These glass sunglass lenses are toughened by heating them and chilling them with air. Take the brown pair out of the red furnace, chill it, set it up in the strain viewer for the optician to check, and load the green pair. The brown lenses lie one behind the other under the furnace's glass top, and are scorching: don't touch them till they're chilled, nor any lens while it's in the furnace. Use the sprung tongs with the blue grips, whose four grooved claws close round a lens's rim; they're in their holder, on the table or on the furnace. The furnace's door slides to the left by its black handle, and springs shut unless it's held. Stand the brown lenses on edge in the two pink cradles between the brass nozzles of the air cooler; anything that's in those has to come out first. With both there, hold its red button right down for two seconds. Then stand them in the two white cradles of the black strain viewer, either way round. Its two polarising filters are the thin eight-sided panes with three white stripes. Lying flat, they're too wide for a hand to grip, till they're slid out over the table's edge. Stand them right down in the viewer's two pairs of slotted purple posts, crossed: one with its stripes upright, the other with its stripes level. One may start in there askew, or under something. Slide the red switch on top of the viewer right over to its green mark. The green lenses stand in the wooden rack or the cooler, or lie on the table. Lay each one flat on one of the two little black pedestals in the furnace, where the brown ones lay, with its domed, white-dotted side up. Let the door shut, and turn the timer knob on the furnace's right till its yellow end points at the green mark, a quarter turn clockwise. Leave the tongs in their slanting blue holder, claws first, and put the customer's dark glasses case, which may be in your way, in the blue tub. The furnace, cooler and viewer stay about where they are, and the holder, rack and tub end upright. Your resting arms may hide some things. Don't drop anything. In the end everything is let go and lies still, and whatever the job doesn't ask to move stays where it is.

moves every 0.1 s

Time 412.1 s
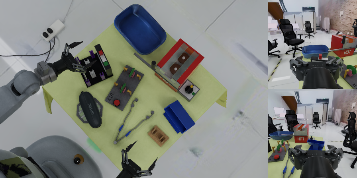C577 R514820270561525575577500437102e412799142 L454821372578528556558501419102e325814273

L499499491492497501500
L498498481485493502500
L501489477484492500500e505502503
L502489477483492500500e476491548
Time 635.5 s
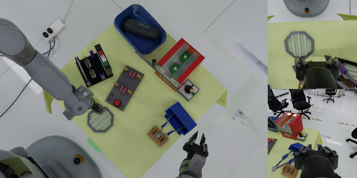C577 R564814285533567567589500455022e509735154 L458858321515598514431500573079e400717348

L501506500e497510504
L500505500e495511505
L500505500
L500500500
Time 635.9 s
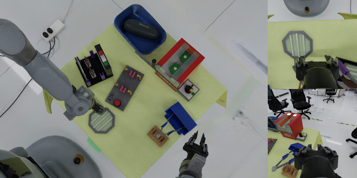C577 R564814285533567567589500455022e509735154 L458859321516598514432500573080e399719349

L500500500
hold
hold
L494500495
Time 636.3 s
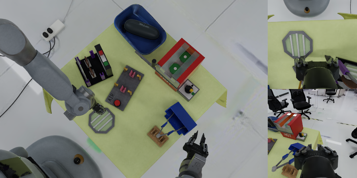C577 R564814285533567567589500455022e509735154 L458859321515598514431500573080e399719349

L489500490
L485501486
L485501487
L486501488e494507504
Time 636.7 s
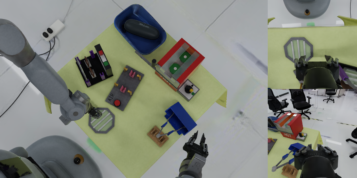C577 R564814285533567567589500455022e509735154 L454859316515598515432500573080e399720349

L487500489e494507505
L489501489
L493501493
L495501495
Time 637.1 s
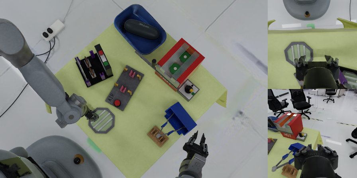C577 R564814285533567567589500455022e509735154 L451859313515598514431500573080e397721350

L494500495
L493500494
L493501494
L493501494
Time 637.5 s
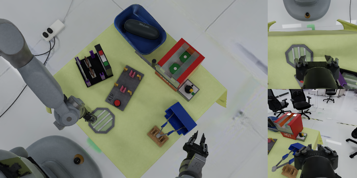C577 R564814285533567567589500455022e509735154 L449859311515598514431500573080e397722350

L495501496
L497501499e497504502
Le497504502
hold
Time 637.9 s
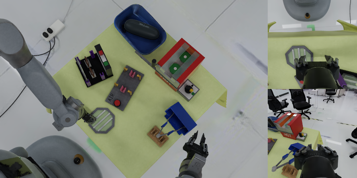C577 R564814285533567567589500455022e509735154 L448859311515598514432500573080e397722351

hold
hold
L505484500
L511467501
L530473499
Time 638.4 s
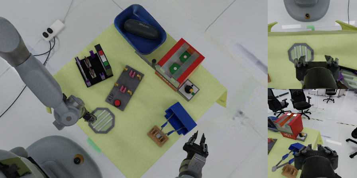C577 R564814285533567567589500455022e509735154 L451853311514598514431499573080e396719351

L534492497
L532501497
L521500500e506511498
L518500500e503512500
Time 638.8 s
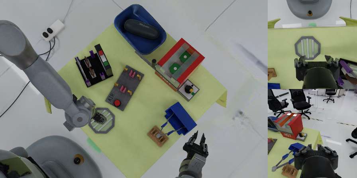C577 R564814285533567567589500455022e509735154 L460852310515598514432499573080e401721348

L517501498
L518499498
L515499498
L512500499
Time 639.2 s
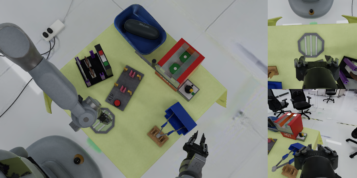C577 R564814285533567567589500455022e509735154 L466852309515598514432500573080e403723347

L511500498e501511501
L510499498e499512502
L509499498
L510499500
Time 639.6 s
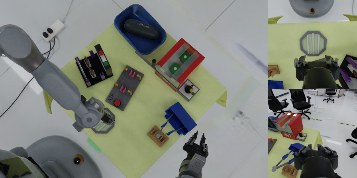C577 R564814285533567567589500455022e509735154 L469853309515598514431500573080e403726347

L508500499
L505499498
L503499498e498505502
L502499498e498505502
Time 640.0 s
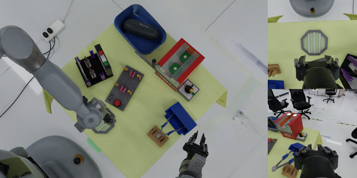C577 R564814285533567567589500455022e509735154 L470853309515598514432499573080e404727347

hold
L502498500
L502498500
L502498500
L502499500
hold
L502502501
L502505501
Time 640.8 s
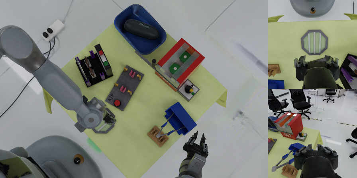C577 R564814285533567567589500455022e509735154 L471853309515598514431500573080e403728347

L502508501
L500509500
L501509500e498514502
L501509500e497516502
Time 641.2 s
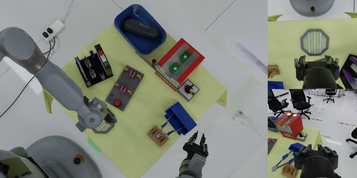C577 R564814285533567567589500455022e509735154 L471856309515598515432500573080e404732348

L501508500
L502507501
L502507500
L501506499
